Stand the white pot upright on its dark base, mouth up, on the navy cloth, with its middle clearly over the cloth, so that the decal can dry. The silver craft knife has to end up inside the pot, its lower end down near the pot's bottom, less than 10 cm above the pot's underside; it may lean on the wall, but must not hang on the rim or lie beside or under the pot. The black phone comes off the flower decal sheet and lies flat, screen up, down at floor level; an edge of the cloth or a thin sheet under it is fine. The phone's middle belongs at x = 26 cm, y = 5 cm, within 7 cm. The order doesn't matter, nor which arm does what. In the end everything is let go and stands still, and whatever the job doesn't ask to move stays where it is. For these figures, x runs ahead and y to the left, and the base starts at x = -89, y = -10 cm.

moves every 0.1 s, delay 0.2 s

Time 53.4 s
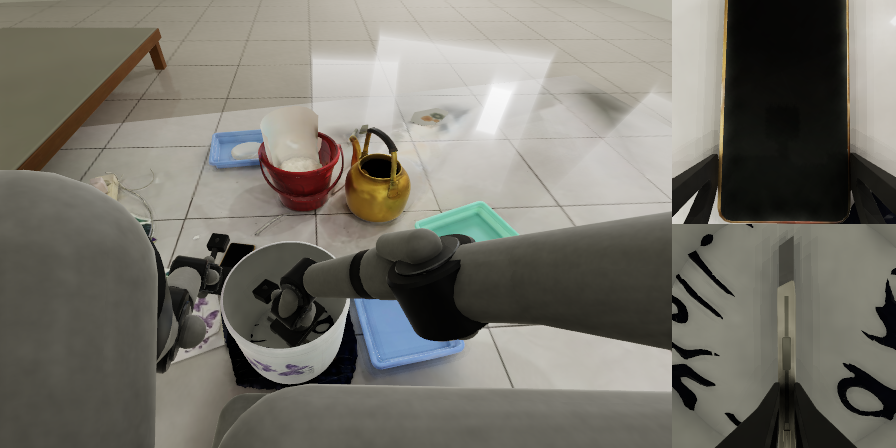C546 R478678335486599509559501581009e524566295 L429687376505587550599501487078e449583293

R501500500500500500527 L500500500500500499514
R501500500500500500527 L500500500500500499513
R501500500500500500522 L501500500500500500512
hold
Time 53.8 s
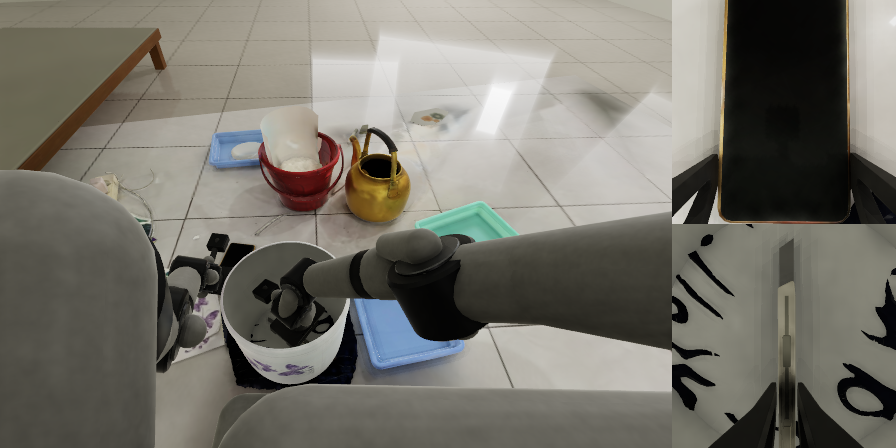C546 R478678335486599509559501581021e524566295 L429687376506586550599501488082e450583293

hold
L498498501
hold
R499488500502500502500 L499493499
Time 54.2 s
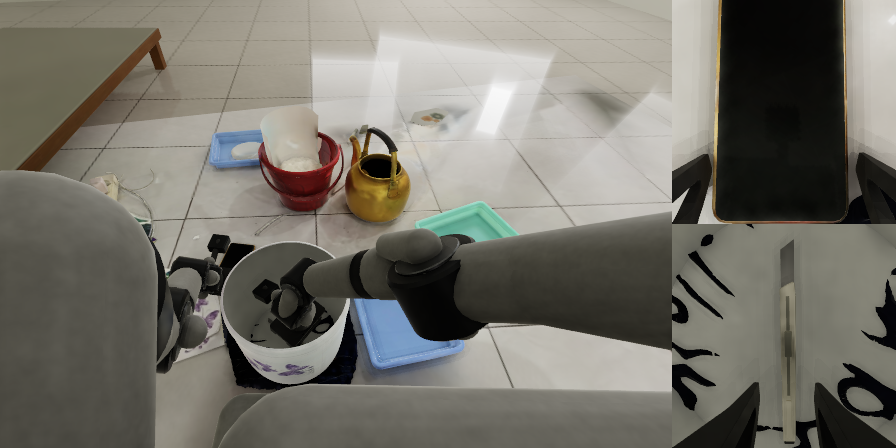C546 R478678335486599509559501581034e525566295 L429687375506587549599500487089e449583293

R498477501504499505500 L499487498
R501466507506500507500 L492480498
R507461515507500506500 L485475501
R508468513505500504500 L486477503502500502500
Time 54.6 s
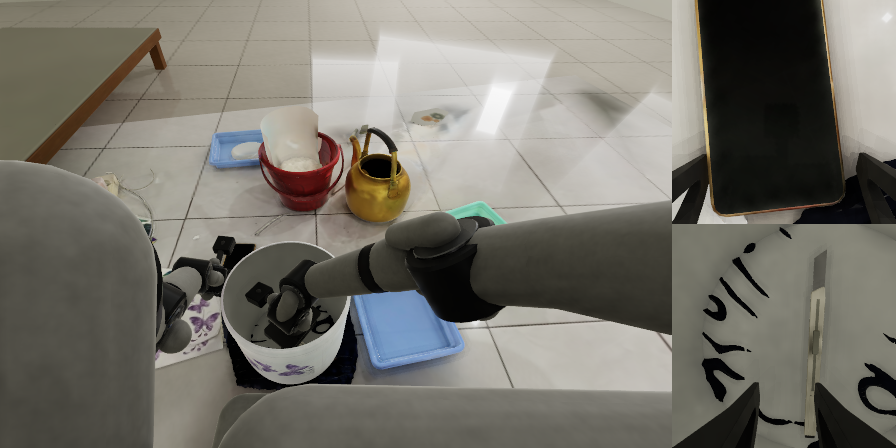C546 R475673332480597510556503583034e530562299 L433687373508587548599498487089e446580293

R502459512506500506500 L487474502
R497448509507500509500 L486471498
R497447511507500509500 L480473496
R501455515507501506500 L474475497
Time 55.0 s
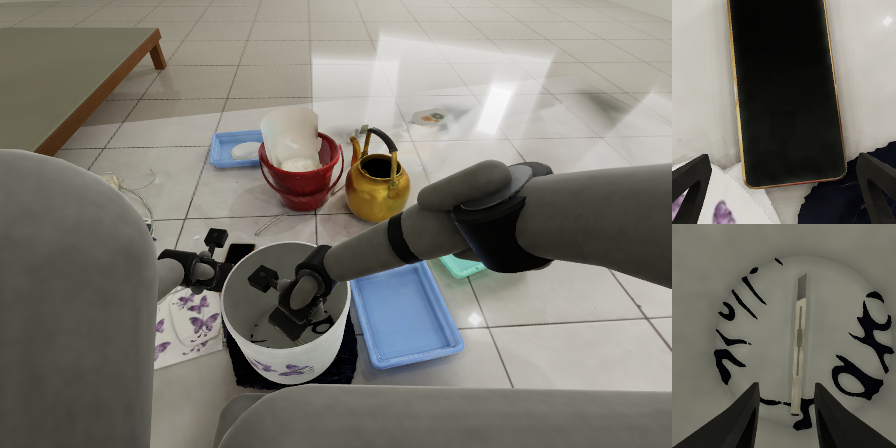C546 R476660333471594516554503584034e540551305 L430678373508587549599499486089e437574290

R501461512506501505500 L478479497
R497459509505500506500 L482482497
R496460509504500506500 L483483498e487491491
R498465510504501505500 L485485498e489492492
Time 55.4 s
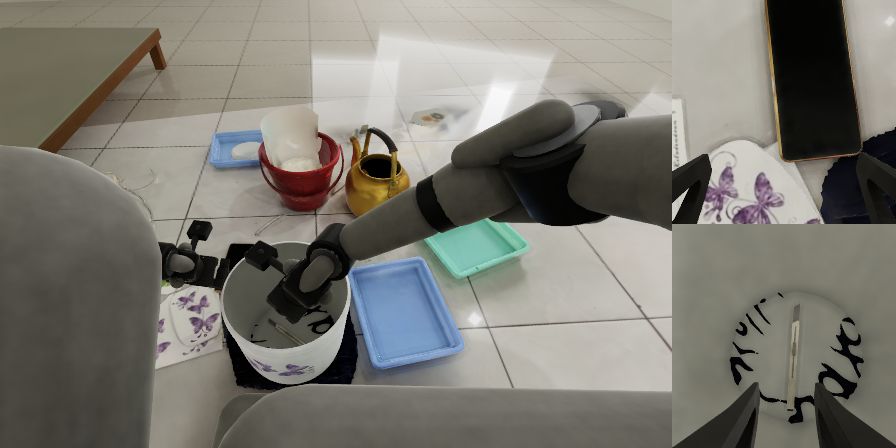C546 R475644335462590522552501585034e547539307 L423670371507587549599500487089e429568286

R498473508503501504500e501475497 L488489500
R498477505502501503500e497476496 L490494496
R499480505503499502500 L494494497
R496483501502499502500 L496494498
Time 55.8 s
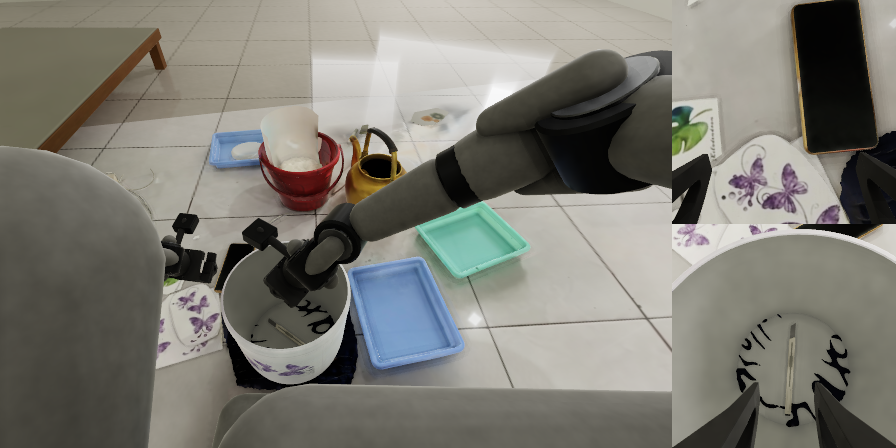C546 R475632338457586526553501585034e550530307 L417665371505586550599501487089e425565284

R497486501 L497495499
R499487504501501502500e494483496 L498495499
R497486504e492482495 L498494500
R499488503502499501500 L498494500
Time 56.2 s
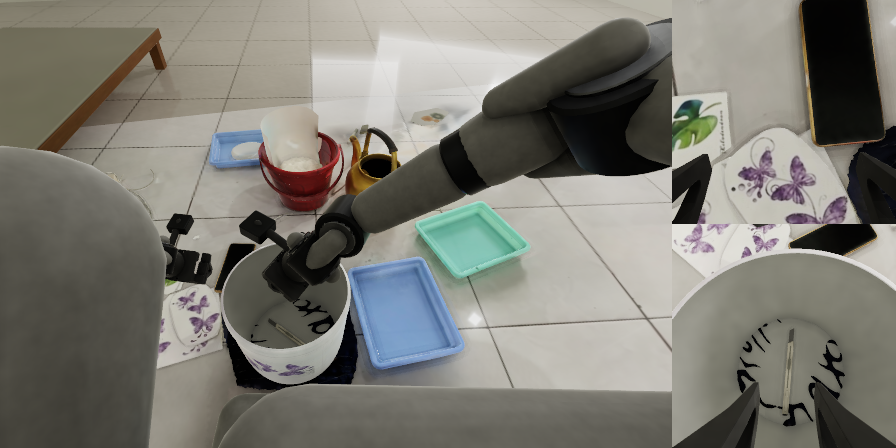C546 R474628338455585527551501586034e550525306 L415664370505587550599501487089e424564283

R495488499 L498494501
R496490499 L499495501
R497493501 L500496501
R497494501e494492497 L501497500
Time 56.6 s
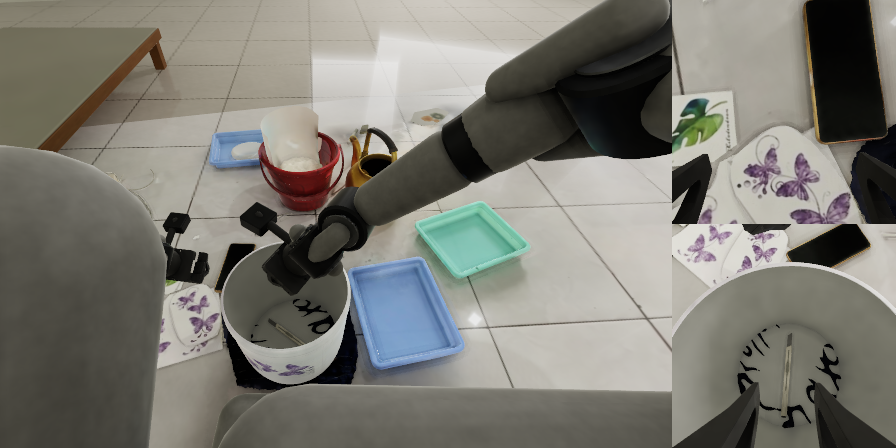C546 R474625339453584527551500586034e549521305 L413663370505587550599501487089e423563283

R497495500e495493497 L501497500
R498496502 L501497501
R497497500 L501498501
R497497500
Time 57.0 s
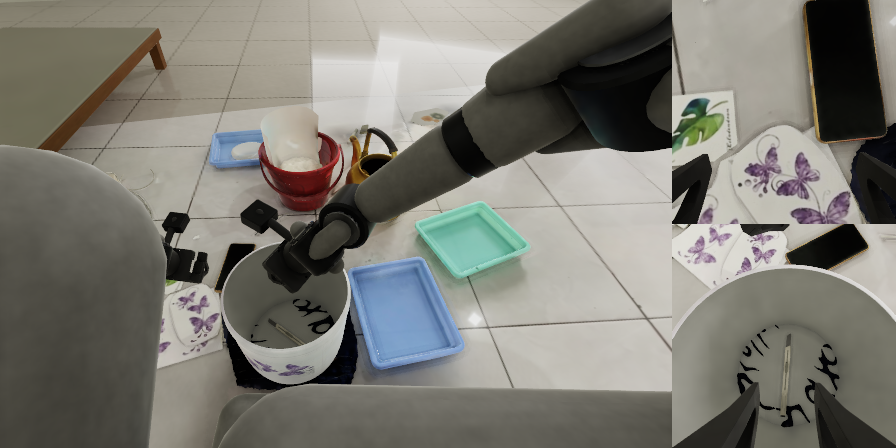C546 R474624339453584528551500586034e548519304 L413663369506587550599501487089e423563283

R498497501
R498497501
R499498500
hold
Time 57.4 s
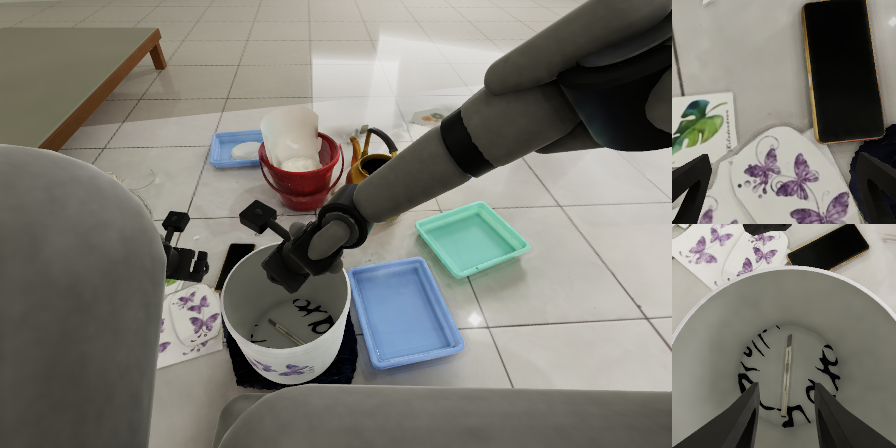C546 R474624339453584528551500586034e548519304 L414663370506587550599500487089e423562283

R499498501
hold
hold
hold
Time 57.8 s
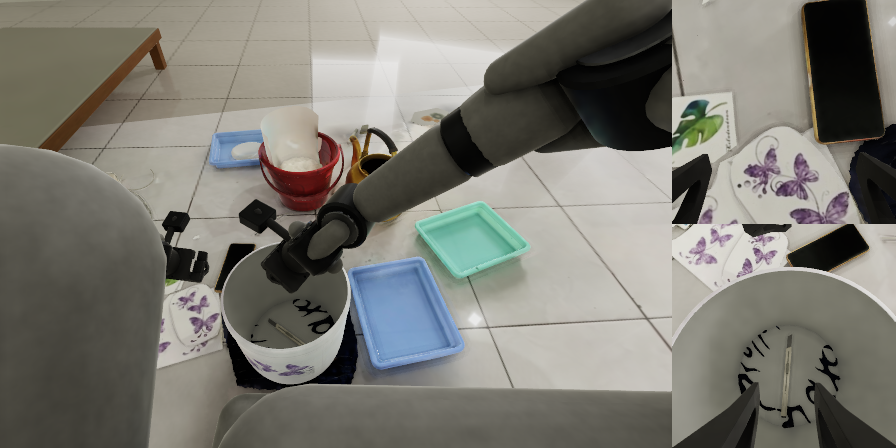C546 R474623339453584528551500586034e548519304 L414663370506587550599500487089e423562283

hold
hold
hold
hold
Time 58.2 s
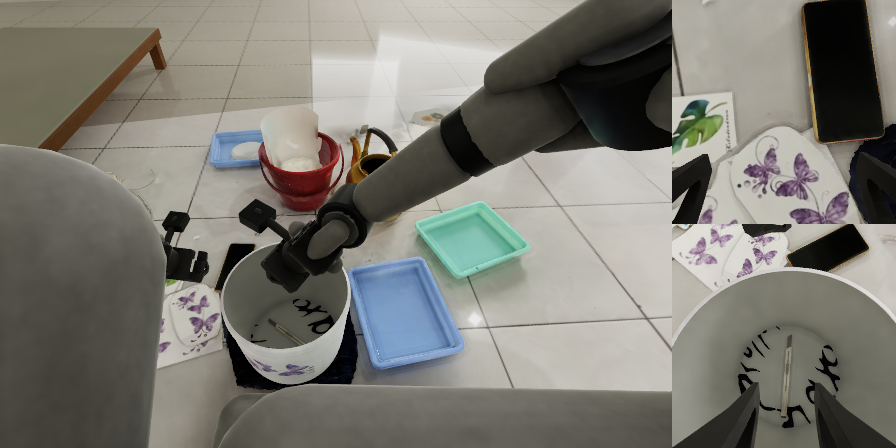C546 R474623339453584528551500586034e547519304 L414663370506587550599500487089e423562283

hold
hold
hold
hold
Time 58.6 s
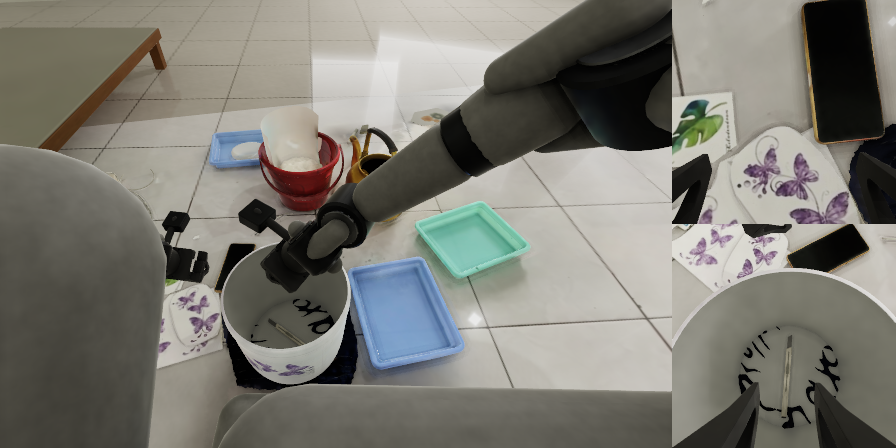C546 R474623339453584528551500586034e547519304 L414663370506587550599500487089e423562283

done
